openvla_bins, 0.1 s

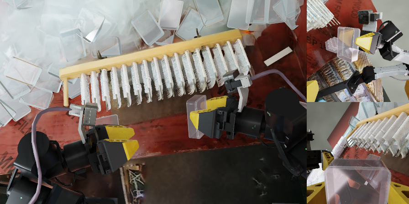R 104 19 732, -88 -19 43, 47 -32 83, 58. L -48 76 692, 95 -30 10, 15 16 -98, 93. Camera 933, -12 -33 -94

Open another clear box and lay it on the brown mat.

119 125 120 114 109 135 123 128 126 125 119 135 127 254
